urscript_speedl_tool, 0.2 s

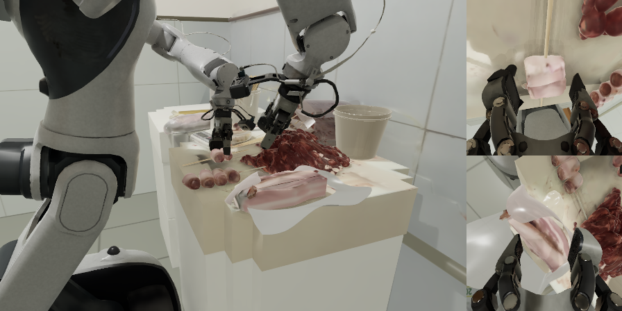R 74 192 643, -39 88 26, 14 -22 96, 67. L -38 326 932, -3 97 -24, 45 -21 -87, 67. Camera 355, 0 34 94, 100 0 0

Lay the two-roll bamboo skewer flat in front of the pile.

speedl(in_tool([0.000, 0.000, 0.000, 0.00, 0.00, 0.00]), a=5) # right
rq_move(112) # right
speedl(in_tool([-0.005, 0.001, -0.054, 0.00, 0.00, 0.00]), a=5) # left
rq_move(111) # left
